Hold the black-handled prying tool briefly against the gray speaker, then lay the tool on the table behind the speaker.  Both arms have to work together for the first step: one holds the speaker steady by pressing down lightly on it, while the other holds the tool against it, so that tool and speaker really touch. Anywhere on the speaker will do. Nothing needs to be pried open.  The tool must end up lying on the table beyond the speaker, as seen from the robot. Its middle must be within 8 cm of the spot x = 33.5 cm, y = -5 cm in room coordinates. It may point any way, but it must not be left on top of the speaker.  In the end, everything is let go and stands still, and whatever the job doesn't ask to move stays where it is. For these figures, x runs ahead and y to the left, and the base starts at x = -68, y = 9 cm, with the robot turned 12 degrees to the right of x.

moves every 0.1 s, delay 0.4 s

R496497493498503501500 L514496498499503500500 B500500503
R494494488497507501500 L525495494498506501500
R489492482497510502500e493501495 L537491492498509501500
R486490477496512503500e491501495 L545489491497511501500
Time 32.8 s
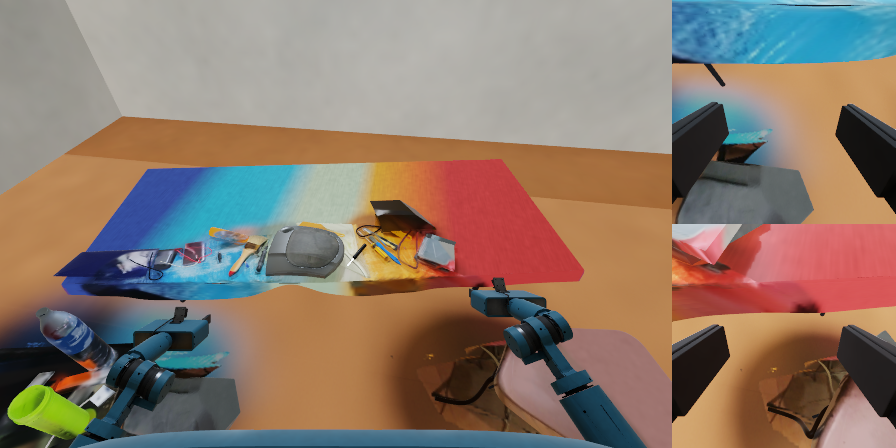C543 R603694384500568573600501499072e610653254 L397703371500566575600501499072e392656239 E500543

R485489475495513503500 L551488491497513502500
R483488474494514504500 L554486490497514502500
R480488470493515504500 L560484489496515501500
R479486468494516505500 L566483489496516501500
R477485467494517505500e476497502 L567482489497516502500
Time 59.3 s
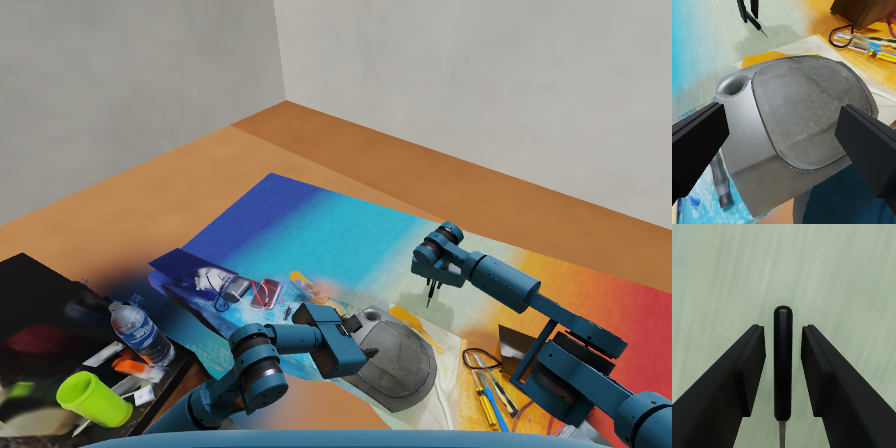C542 R568695396513596527590500457023e591616308 L510664338563570535549500413071e412649269 E500543

R499479499501500500513
R499474498501500500507
R497470495503500499500
R496466492505500498500
R497478494503499499500
R498490498502499500500
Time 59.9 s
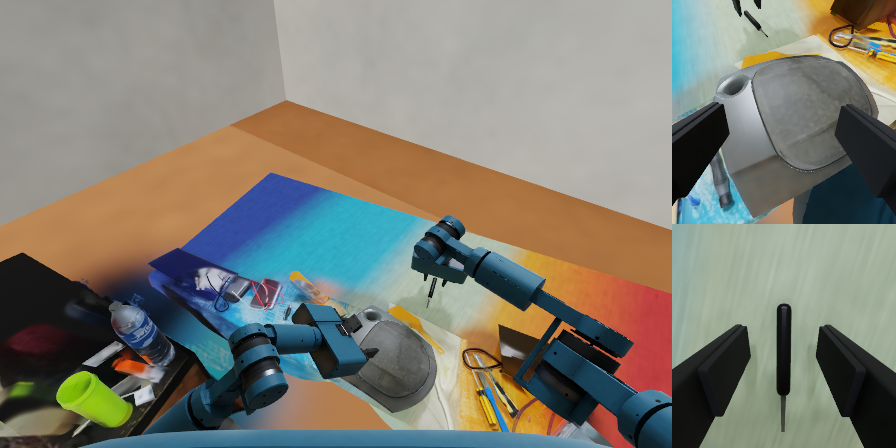C542 R568688394513596527590500457045e593616308 L510664338563570535549500413071e412649269 E500543

R500496499
Re496503498
Re495502499
hold
hold
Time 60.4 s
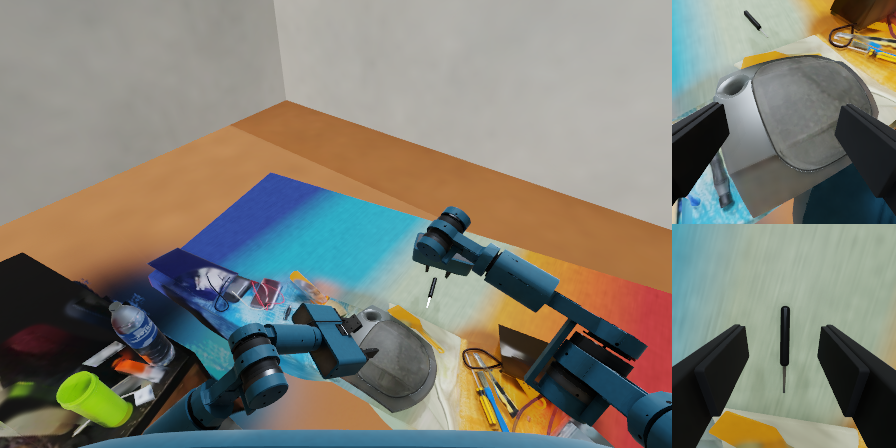C542 R566676392515594532591500458046e597617307 L510664338563570535549500413071e412649269 E500543

hold
R499502500497501501490 L506501504501500499460
R499505499494501502490 L513503508502500498460
R499506499494500503495 L516505510503500497460
R499507499493500503500 L518506510503501496460
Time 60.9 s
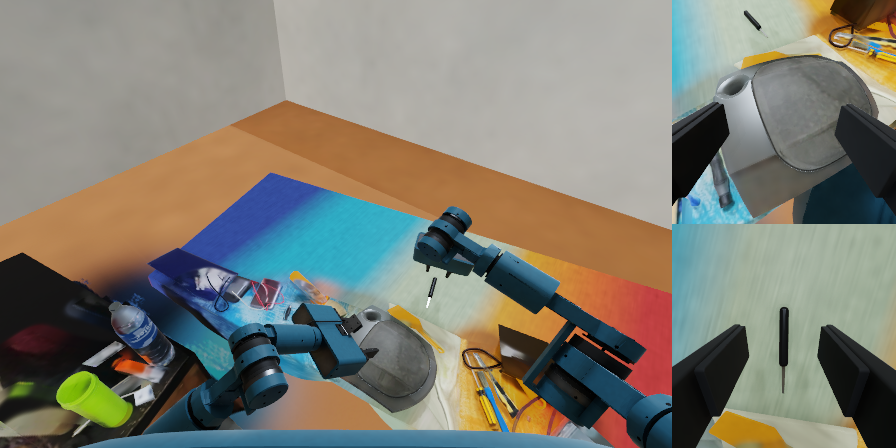C542 R567676392515593533591501458046e597617307 L510664338563570535549500413071e412649269 E500543

R499508499493501503500 L516508509502501497473
R499508500494501503500 L513508509502500498488
R499509500496500502500 L508509505
R499509500497500501500 L503510502
R499512499 L501512501
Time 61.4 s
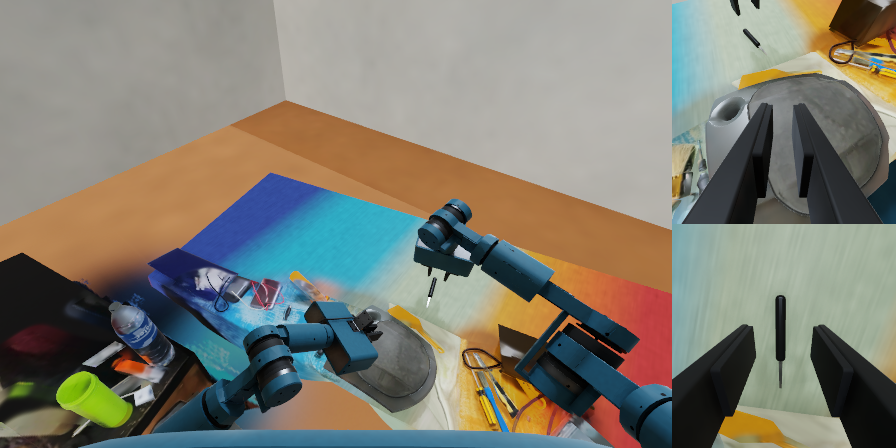C542 R567680391511597522590499457037e594614309 L518665342567564537548501412006e414649269 E500543

R500513500 L500514500
R500511499 L500512500
R500508499 L500509500
R500505500 L499504500
L499501499
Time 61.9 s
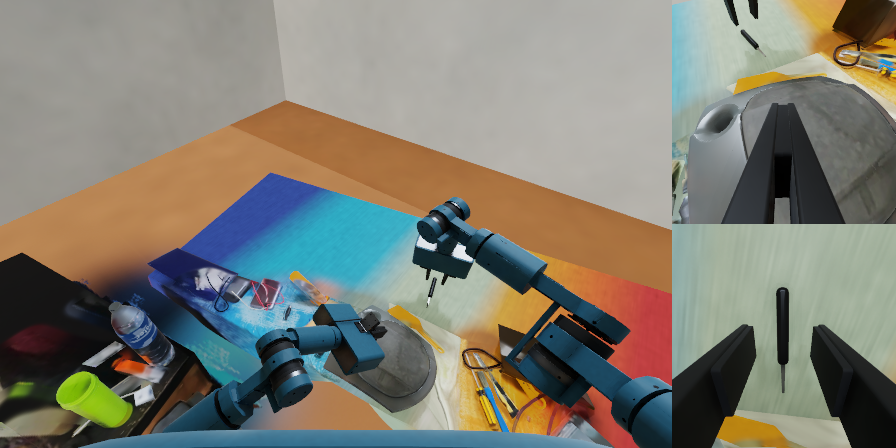C542 R566685392508598516590500456036e591611311 L521670344568562538548501412000e415648269 E500543

hold
hold
hold
hold
R499507499
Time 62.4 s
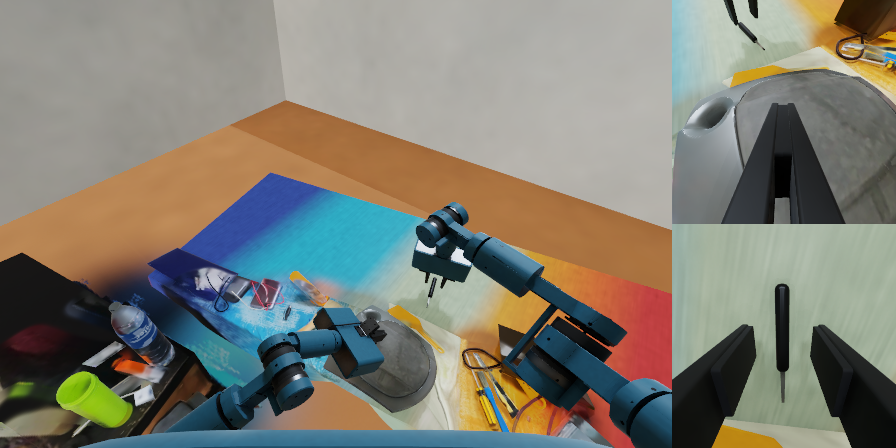C542 R566688392508598516590500456036e590612311 L521673344568562538548501412000e415649268 E500543

R499513499
R499515499
R499515500
R499511500
R500507499
R500504499500500500464
R500501500500500500464
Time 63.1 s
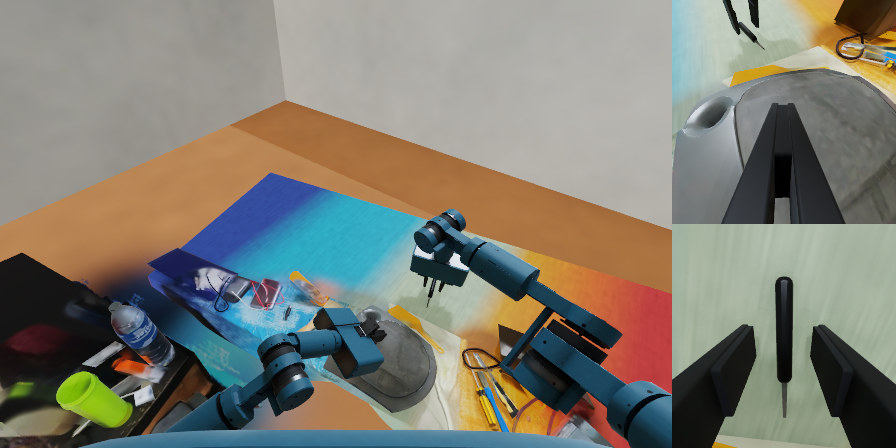C542 R566693392508598516590500456036e588613310 L521674344568562538548501412000e415649268 E500543

R500500500500500500477
R500500500500500500489
R500500500500500500489
R500500500500500500489
hold
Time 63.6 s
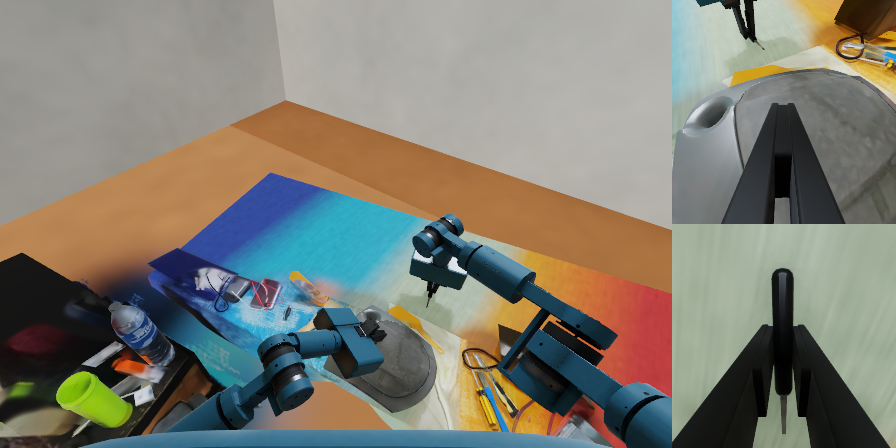C542 R566696391508598516590500456011e587613310 L521674344568562538548501412000e415649268 E500543

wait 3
R499486499501500500490 L500501500
R499473498502500499490 L500502500
R498469495503500499490 L501502500
R497467493503501499490 L500503500
R493467482506501498490 L500503500
R489468472508501496490 L500503500
R486477465508501496490 L500504500
R484483463509502496490 L500504500
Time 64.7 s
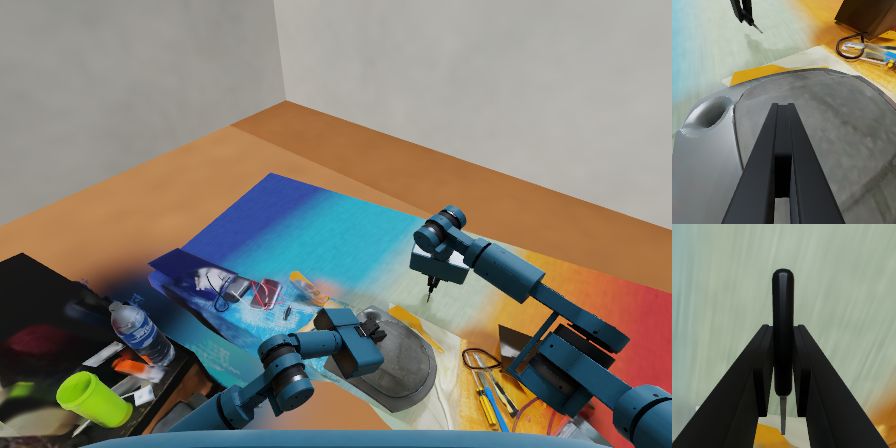C542 R564685389509598518590500456011e592615308 L521674344568562538548501412000e415649268 E500543

R484492462508502496490 L500503500
R484500462508501496490 L500502500
R483503460508501496490 L500502500
R482503459508501496490
R484502462507501496490e485519473 L500502500
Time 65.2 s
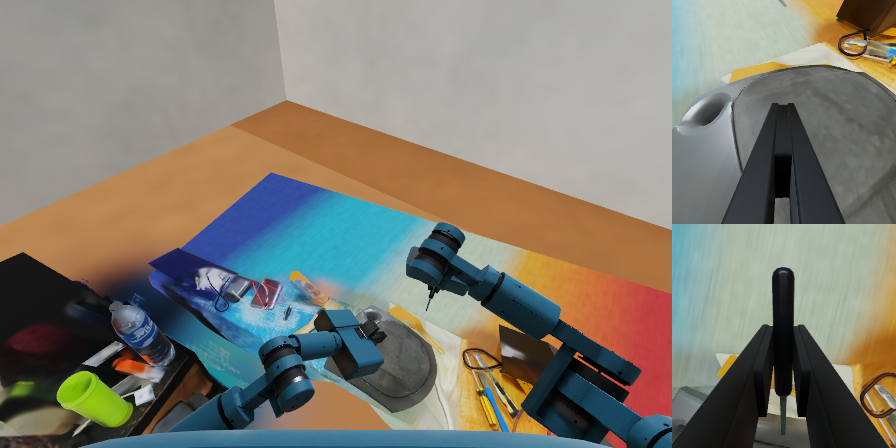C542 R558671371519592533587500451011e595626298 L521676344568562538548502412000e415649267 E500543

R486502466506501496490e485516475 L500502500
R489502475504501498490
R492502484502500499490
R496501492
R499500498
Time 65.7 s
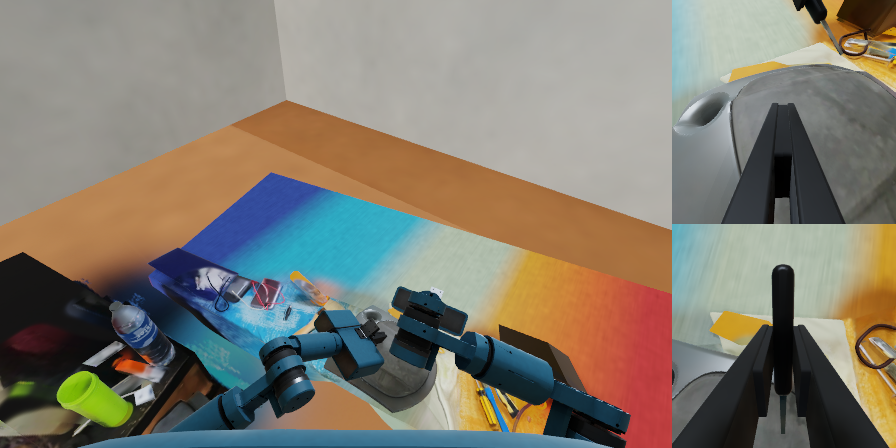C542 R550671353527585545586500449011e590635286 L522676344569562539548502412000e415649267 E500543

hold
hold
R500503500 L500502500
R500506500 L500503500
R500508500 L500502500
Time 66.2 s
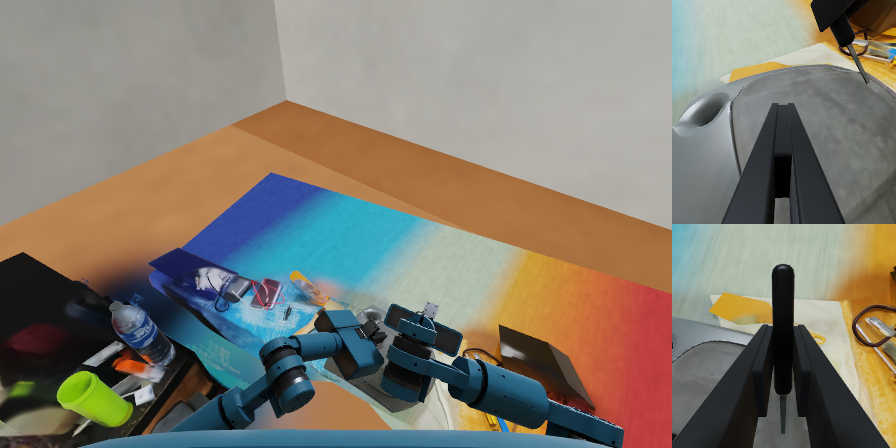C542 R547672347529583547586499449012e587638282 L522676344569562539548502412000e414649267 E500543

R501509500 L499503499
R501507499 L499503500
R500506499 L500502500
R500504500 L499502499
R501502500 L499502499
R500502500 L499502500
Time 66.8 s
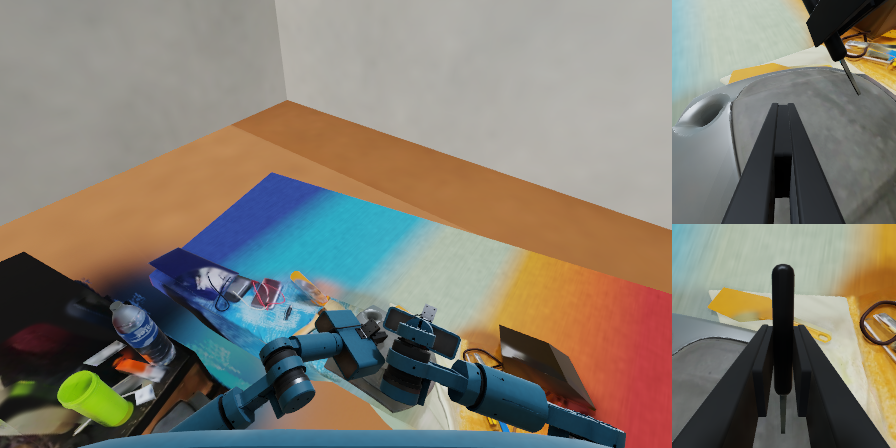C542 R547674347528583548586500449012e588639281 L522676344569561539548501412000e414649267 E500543

L499502500 B501500495
R500501500
R500502500
Re503497505
Re503497505
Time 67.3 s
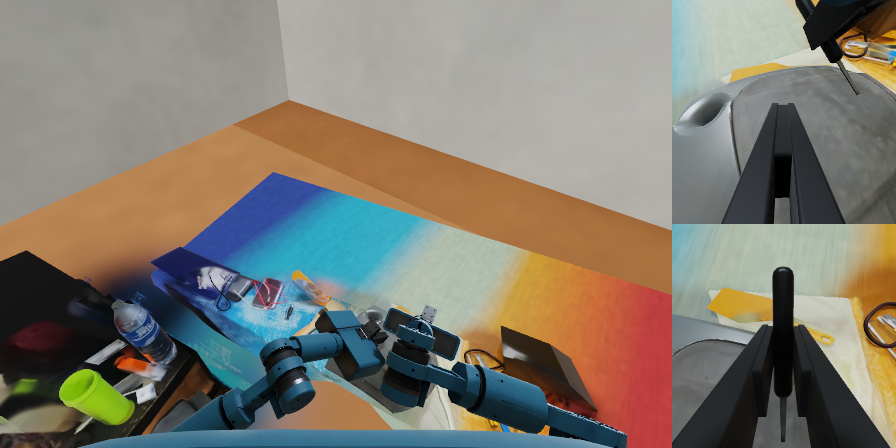C542 R547676348529583548586500449012e588639281 L522676344569561539548501412000e415649267 E500543

hold
L499502500
L499502500
hold
L499502500
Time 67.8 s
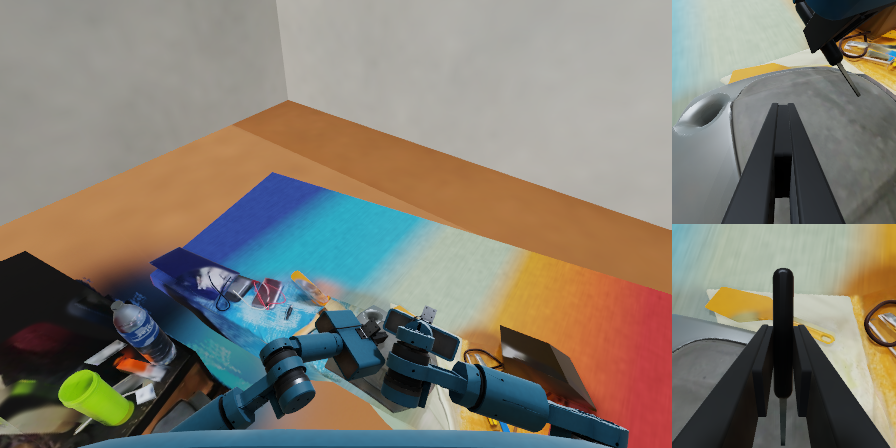C542 R547676347529583548586500449012e589638282 L522676344569561539548501412000e414649267 E500543

hold
L499502500
L499502500
L499502500
L499502499
L499502500
L499502500 B501500494
L499502500 B501500494
hold
L499502500
L499502500
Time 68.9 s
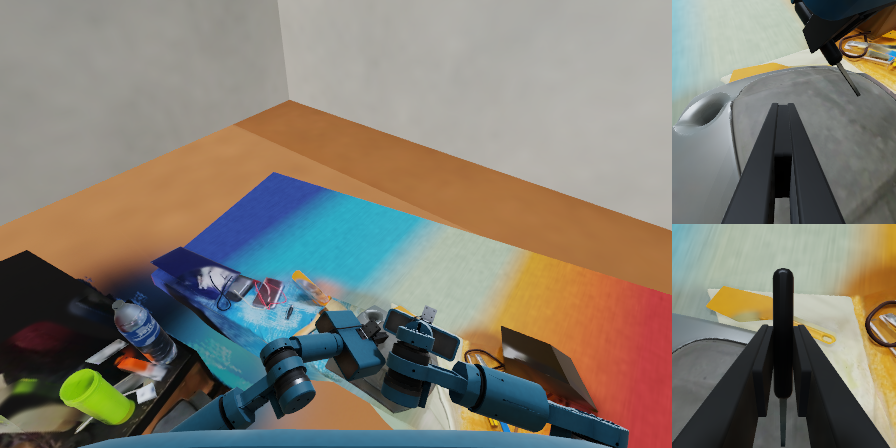C542 R547676347529583548586500449012e589638282 L523676344569561538548501412000e415649267 E500543

R502492504 L499498500
R504483509499498501490 L499494500
R507487518497496502490 L499491500 B501500495
R510493525496495502490 L500489500
R516498539495493502490 L497488498499500500540
R521502551493491503490 L493487496499500500540
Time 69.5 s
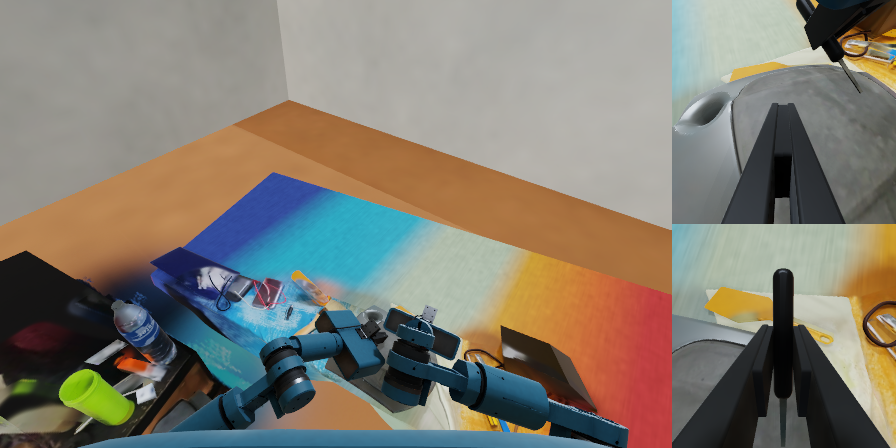C542 R548674349528584548586500450012e591637284 L522676344568562538548501412000e415649267 E500543

R525503553493492503490 L488486494499500502540
R524504551493492503490 L485487491498500504540
R520512543494493502490 L485487490498500503530
R518519537496495501490e500488513 L484487491498500503515
R515528531496496501490e494492509 L487491493499500503500
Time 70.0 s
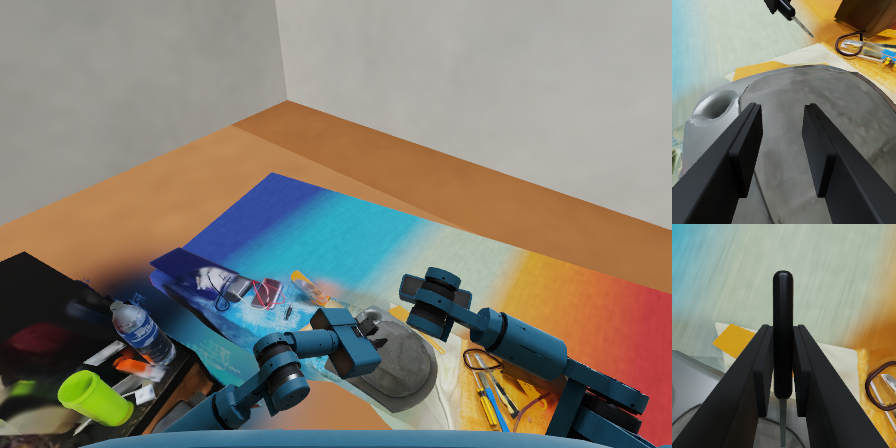C542 R555674367517589542593500463011e598630293 L518672342567564537548501412034e414649268 E500543

R512533527496497501490 L492494496499500502500
R508527516497498500490 L496498498
R503519506
R501515502 Le503501495
R500513500 Le504501495
